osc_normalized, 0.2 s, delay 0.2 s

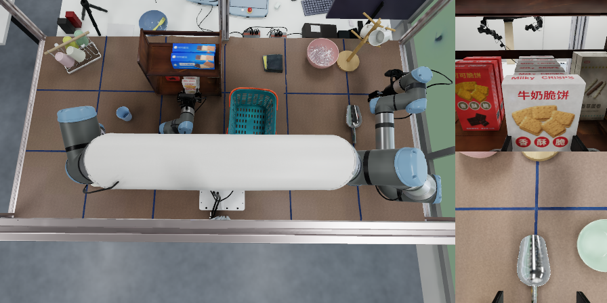R 445 -833 237, 2 13 -99, 0 -99 -13, 87. L 572 195 106, 93 -2 -36, -2 -100 -1, 75. Camera -152 -17 1611, 22 -1 -98, 0 -100 1

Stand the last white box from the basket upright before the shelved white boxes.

[0.000, 0.000, 0.000, 0.000, 0.000, 0.000, -0.99, -0.004, 0.001, -0.023, 0.000, 0.000, 0.000, -0.70]
